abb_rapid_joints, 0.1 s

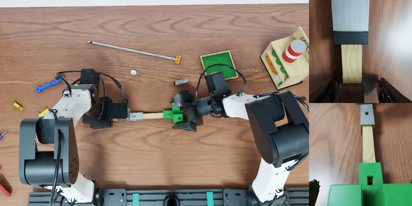R joints 20 114 48 -1 -59 -61, 284 -7 36, -7 87 -49, 100 6 -4, 93. L joints 0 102 52 -41 11 88, 275 225 17, 0 -17 -99, -100 -5 1, 40. Camera 22 31 905, 33 3 -94, 0 -100 -4
T_ROB_R: MoveAbsJ [19.6,113.6,48.2,-1.0,-58.8,-60.6], vmax, fine, tool0;
T_ROB_R: g_MoveTo 92.6;
T_ROB_L: MoveAbsJ [-0.4,101.7,51.7,-40.9,10.7,87.7], vmax, fine, tool0;
T_ROB_L: g_MoveTo 40.2;

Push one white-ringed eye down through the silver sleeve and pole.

T_ROB_R: MoveAbsJ [15.9,112.3,51.1,-7.0,-62.2,-64.7], vmax, fine, tool0;
T_ROB_R: g_MoveTo 94.0;
T_ROB_L: MoveAbsJ [0.9,98.1,55.8,-46.0,10.6,88.1], vmax, fine, tool0;
T_ROB_L: g_MoveTo 41.4;
